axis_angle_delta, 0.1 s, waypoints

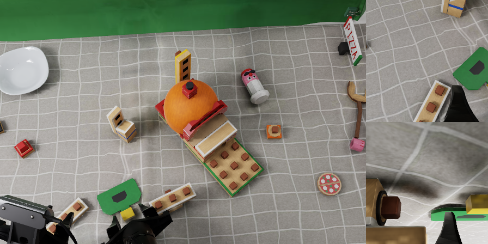R 259 140 31, 60 26 -75, -39 92 0, 51. L 242 250 173, 66 -24 -71, -35 -94 -1, 34. Camera 94 41 929, 38 -3 -92, -7 -100 0

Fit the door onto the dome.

right position: 0.6 0.7 0.1; rotation: 0.98 -0.07 0.16 1.8; gripper: 5.2
left rotation: -0.53 0.49 -0.69 0.5; gripper: 3.3
